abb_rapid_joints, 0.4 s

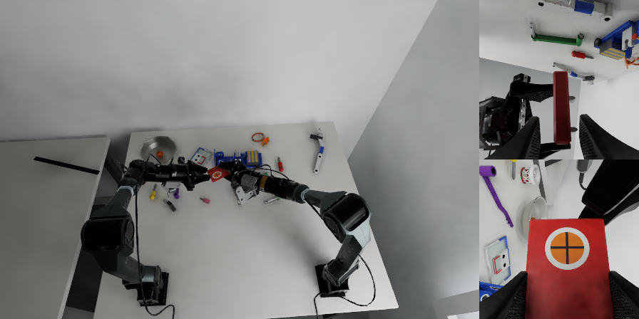R joints 31 100 -48 -46 -40 -60, 332 45 208, 48 85 -22, 9 20 98, 62. L joints 2 90 -55 -68 65 -79, 313 119 223, 21 -84 -50, 93 33 -17, 33. Camera -187 15 1029, 57 -2 -82, -4 -100 -1
T_ROB_R: MoveAbsJ [31.5,100.0,-48.4,-46.0,-40.4,-60.3], vmax, fine, tool0;
T_ROB_R: g_MoveTo 61.7;
T_ROB_L: MoveAbsJ [1.5,89.8,-54.6,-67.5,64.6,-79.5], vmax, fine, tool0;
T_ROB_L: g_MoveTo 33.2;

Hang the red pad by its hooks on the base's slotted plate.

T_ROB_R: MoveAbsJ [31.5,99.9,-48.6,-45.6,-40.0,-60.6], vmax, fine, tool0;
T_ROB_R: g_MoveTo 20.7;
T_ROB_L: MoveAbsJ [-1.2,91.4,-54.4,-69.5,61.1,-77.8], vmax, fine, tool0;
T_ROB_L: g_MoveTo 31.7;
